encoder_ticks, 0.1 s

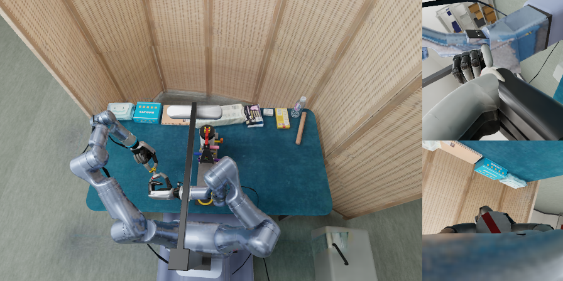R joints 142 -85 155 120 134 81 -97, 238 213 318, 85 39 -35, -49 83 -27, 42, tips -11 99 123, -23 130 147, -29 85 92, -45 83 82, -60 78 70. L joints -79 -47 8 -53 3 -84 11, 273 238 321, -83 -53 -16, 36 -29 -89, 29, tips -2 93 116, 16 117 143, 19 65 66, 34 65 59, 50 71 53. Camera -83 -48 1322, 46 2 -89, 5 -100 0
3665,1077,3810,3413,3576,2975,946,42,-11,99,123,-23,130,147,-29,85,92,-45,83,82,-60,78,70,1149,1508,2137,1442,2081,1093,2170,29,-2,93,116,16,117,143,19,65,66,34,65,59,50,71,53

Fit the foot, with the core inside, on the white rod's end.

3665,1077,3810,3413,3576,2975,946,0,-11,98,124,-23,129,147,-29,85,92,-45,83,82,-60,78,70,1142,1492,2133,1463,2082,1078,2178,0,-2,93,116,16,117,143,19,65,66,34,65,59,50,71,53
